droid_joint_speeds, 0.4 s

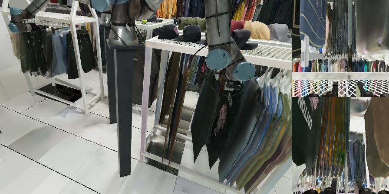R joints 35 -34 105 -116 -31 -138, 561 -515 -128, 49 79 -37, -85 53 0, 30. L joints 247 -11 46 -46 -164 169, -582 733 -85, 63 77 -6, -78 63 0, 30. Camera -152 -1201 197, 29 81 -51, 95 -29 7

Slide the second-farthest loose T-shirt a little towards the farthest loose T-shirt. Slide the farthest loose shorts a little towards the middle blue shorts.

[0.00, 0.00, 0.00, 0.00, 0.00, 0.00, 0.66, 0.00, 0.00, 0.00, 0.00, 0.00, 0.00, 0.66]
